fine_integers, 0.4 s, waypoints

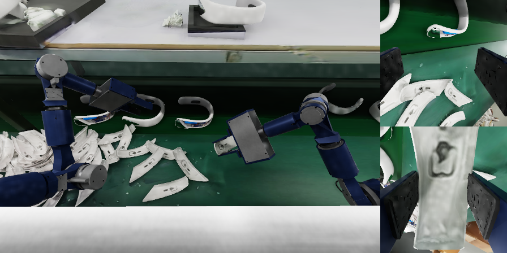R 435 -110 150, 18 58 -79, -80 -38 -46, 43. L 585 188 200, 26 -63 -73, -19 -77 61, 70. Base. Head 0 52. Camera 116 1 676, 62 0 -78, 0 -100 0
43500,-11036,15010,-21817,12028,1730,4309,58526,18816,20038,24247,-1134,4094,7027,0,0,0,0,8990

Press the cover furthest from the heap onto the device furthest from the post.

43337,-5666,18872,-19740,8380,1987,0,54346,19973,24977,22024,-339,2355,6992,-8,8,-1,-1,8982
